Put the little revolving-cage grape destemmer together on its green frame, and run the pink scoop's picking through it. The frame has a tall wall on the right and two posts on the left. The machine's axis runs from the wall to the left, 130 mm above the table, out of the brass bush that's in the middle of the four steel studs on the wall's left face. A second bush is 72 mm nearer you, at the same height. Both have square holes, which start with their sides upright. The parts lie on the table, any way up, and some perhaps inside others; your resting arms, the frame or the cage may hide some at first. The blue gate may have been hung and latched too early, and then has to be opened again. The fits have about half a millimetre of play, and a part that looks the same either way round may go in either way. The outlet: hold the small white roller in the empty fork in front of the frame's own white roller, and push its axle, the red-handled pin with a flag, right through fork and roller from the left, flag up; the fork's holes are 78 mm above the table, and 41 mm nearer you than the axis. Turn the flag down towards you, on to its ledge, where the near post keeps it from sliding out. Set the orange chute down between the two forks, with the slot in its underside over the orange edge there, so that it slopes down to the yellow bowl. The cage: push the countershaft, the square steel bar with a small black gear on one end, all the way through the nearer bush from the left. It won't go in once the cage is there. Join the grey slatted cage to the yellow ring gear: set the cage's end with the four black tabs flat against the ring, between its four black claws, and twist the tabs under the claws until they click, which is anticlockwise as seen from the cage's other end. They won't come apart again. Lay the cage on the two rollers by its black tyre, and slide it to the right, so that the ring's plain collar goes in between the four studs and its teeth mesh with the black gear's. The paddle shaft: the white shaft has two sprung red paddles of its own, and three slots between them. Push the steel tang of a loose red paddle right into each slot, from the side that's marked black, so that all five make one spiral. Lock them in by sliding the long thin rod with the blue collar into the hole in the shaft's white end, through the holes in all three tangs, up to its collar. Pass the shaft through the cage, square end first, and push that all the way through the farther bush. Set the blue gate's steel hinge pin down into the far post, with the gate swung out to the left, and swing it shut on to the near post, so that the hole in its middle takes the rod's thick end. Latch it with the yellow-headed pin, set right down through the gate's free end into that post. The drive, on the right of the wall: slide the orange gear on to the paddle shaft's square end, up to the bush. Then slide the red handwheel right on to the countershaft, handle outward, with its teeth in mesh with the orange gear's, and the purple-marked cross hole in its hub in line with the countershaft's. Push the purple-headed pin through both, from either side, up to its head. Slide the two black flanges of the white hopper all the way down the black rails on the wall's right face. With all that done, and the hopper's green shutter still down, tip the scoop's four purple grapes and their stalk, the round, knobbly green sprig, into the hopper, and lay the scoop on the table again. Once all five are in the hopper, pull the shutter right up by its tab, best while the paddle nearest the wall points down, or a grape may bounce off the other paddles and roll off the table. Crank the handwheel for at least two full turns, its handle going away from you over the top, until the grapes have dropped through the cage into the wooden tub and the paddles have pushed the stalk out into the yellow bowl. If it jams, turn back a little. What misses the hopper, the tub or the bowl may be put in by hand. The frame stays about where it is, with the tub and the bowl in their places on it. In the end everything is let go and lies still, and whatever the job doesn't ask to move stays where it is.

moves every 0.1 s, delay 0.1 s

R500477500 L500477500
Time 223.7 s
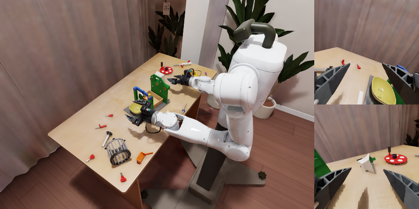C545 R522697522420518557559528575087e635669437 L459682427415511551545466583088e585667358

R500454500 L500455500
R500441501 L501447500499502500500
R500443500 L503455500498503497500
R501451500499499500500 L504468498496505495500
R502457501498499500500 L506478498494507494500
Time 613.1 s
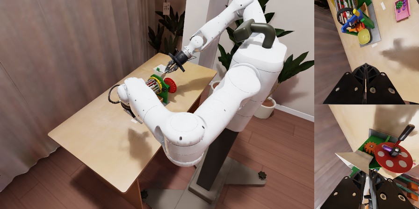C545 R509663488426562473563548439005e616572516 L457666413475583550543556429010e515597315

R505496502 L513507504499500496540
R509492504 L526515507497500492540
R512490505 L534519510496500490531
R508493503 L522513507498500493516
R510492506 L522513506498501493500
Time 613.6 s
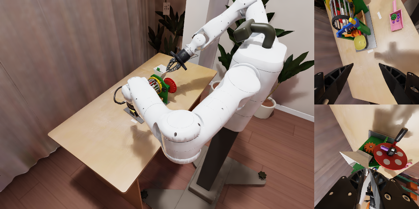C545 R512660489426562473563548439010e621571516 L466671416483587547549549428072e513597317

R516489510 L528516507497500491500
R518487513501501500500 L533519509497500490500
R511491508 L522513506498500493500
R509497514502501500500 L521513506498500493500
R512502524504502498500 L527516508497500491500
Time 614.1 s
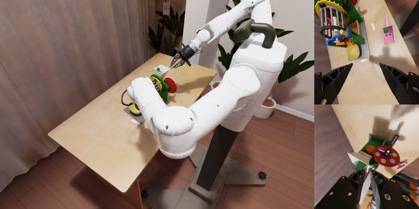C545 R519656494427563474563549440010e630570515 L478678419495590544555539427074e510597321

R513503531505503498500 L533519509496500490500
R508501519503502499500 L522512506498501494500
R508502519503502499500 L522512506498501494500
R511504526504502498500 L528516507497499491500
R513504532504503498500 L533519508497500489500e491509514
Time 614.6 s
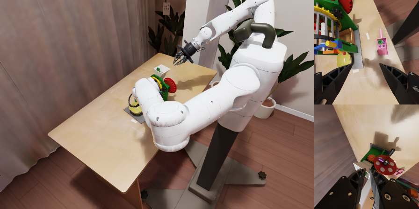C545 R525658507428568482563551441010e636570513 L492686424509592539562526426074e505597327

R508502520503502499500 L521513505498501493500e495509508
R508502519503501499500e501495497 L520512506498500493500
R511504525504502498500 L526515508497499491500
R513505531505503497500 L531518509497500490500
R508503519503501498500 L520512505498500494500
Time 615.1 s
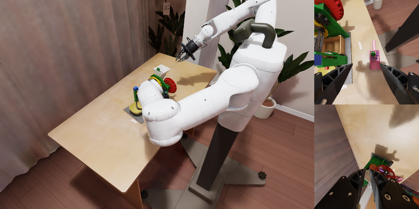C545 R530660520430571490562553442010e638568512 L505693428523590536565513425074e501601333

R508502520504501499500 L520512505498500494500
R511503525505502498500 L527515507497499491500
R512504527504502498500 L529517507497500491500
R508503519503501498500 L520513505498500494500
R507503517503501498500 L509506502499500497500
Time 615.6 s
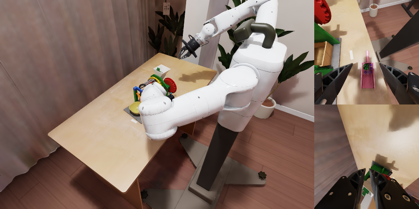C545 R535661531433574496562554444010e639568512 L517699431534588533566502425074e498604339

R507502516503501499500 L502502500
R507503514502501499500
R506502511
R505502509501501499500
R504502508
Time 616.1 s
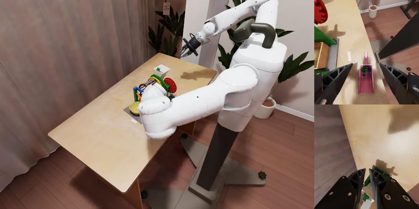C545 R537662537434575500563555445010e639568512 L517700431535588532566501425074e498604340

R503501506502500500500
R503501506
R503501506501500499500
R503501506
R502501503
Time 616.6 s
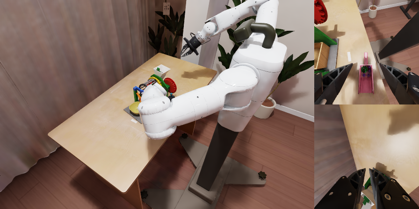C545 R539663541435576503563556446010e639568512 L517700431535588532566501425074e498604341

R501501500
hold
hold
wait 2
L501503501500500500460
L503507503500500500460
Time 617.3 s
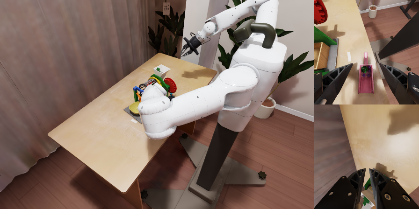C545 R539663541435576503563556446010e639568512 L517700431535588532566501425061e498605341

L503508503500500500464
L504509502499500500483
L503509502499500500493
L504509502
L504510503
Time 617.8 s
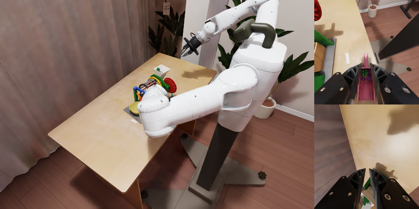C545 R539663541435576502563556446010e639568512 L519704432535588532566501425025e497606344

L504511503
L503509502
L503507501
L503507502
L502507502
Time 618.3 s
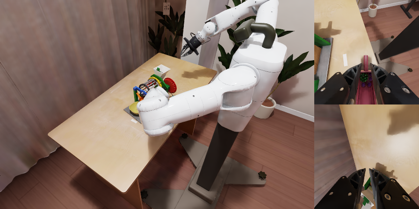C545 R539663541435576502563556446010e639568512 L521708434535588532566501425024e496609347

L502507501
L502507501
L502505501
L501502500
hold
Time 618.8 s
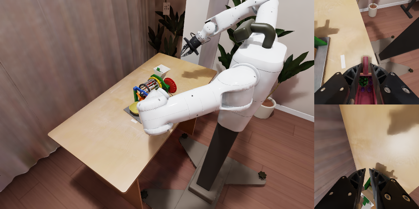C545 R539663541435576502563556446010e639568512 L522711435535588532566501425024e496610348

hold
hold
L499501500500500500476
L500501500500500500476
L500501500500500500488
L500500500500500500488
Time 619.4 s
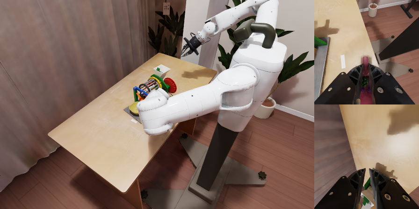C545 R539663541435576502563556446010e639568512 L522711435535588532566501425013e496610348

L500500500500500500488
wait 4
L500485502
L500470505500499500490
L498456519501497501490
L497452529501496501490
L498449535501497501490
L499450536501497501490
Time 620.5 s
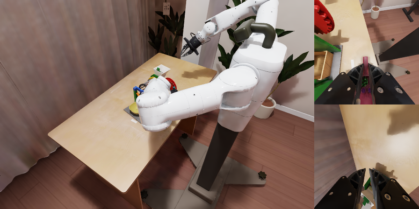C545 R539663541435576502563556446010e639568512 L521695441533589532570499429012e495605349

L499449536501497502490e496492518
L498450535501497502490e496492520
L499450537501496501490
L498450535501496501490
L497449535501496501490
